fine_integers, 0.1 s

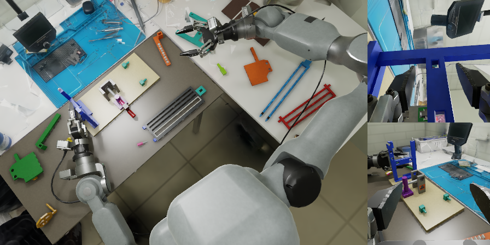R 531 -232 211, 40 90 -17, 92 -40 0, 81. L 578 183 100, 95 -31 1, -1 0 100, 48. Camera 98 34 1074, 22 -14 -96, -55 -84 0
53075,-23237,21130,-16580,-10816,-13962,8066,57834,18289,9979,13373,9702,9760,4805

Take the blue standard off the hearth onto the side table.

53086,-23231,21122,-16569,-10829,-13963,7952,59009,17616,9974,13457,9611,9713,4778
